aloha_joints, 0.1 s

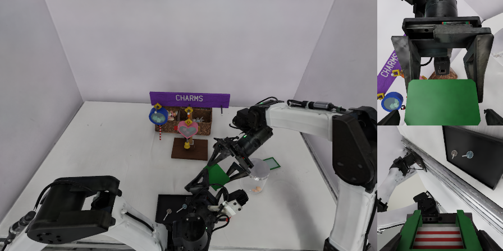R joints 30 111 84 -71 -61 20, 222 -105 168, -49 73 -48, -16 -61 -77, 74. L joints -87 131 70 70 -70 60, 185 -87 164, 96 -29 5, -14 -61 -78, 89. Camera -163 -11 691, 75 0 -67, 2 -100 2
[-1.518, 2.294, 1.221, 1.225, -1.226, 1.044, 0.95, 0.516, 1.933, 1.459, -1.231, -1.066, 0.345, 0.80]

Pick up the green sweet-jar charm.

[-1.491, 2.301, 1.239, 1.211, -1.192, 1.036, 0.96, 0.516, 1.933, 1.459, -1.231, -1.066, 0.345, 0.73]
